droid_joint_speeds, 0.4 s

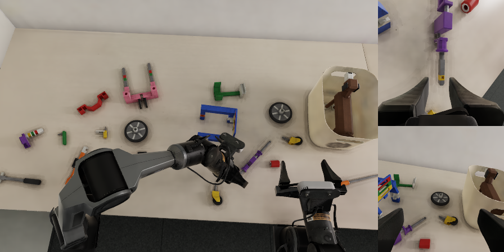R joints 0 2 0 1 19 -8, 181 -291 182, 96 1 -28, 5 -99 12, 95. L joints -63 117 -73 -32 33 4, 175 -122 52, -5 -44 -90, -61 -70 38, 26. Camera -3 0 878, 37 2 -93, 6 -100 0

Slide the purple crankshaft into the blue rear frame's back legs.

[0.00, 0.00, 0.00, 0.00, 0.00, 0.00, 0.00, 0.00, 0.00, -0.01, 0.02, 0.01, -0.02, 0.72]
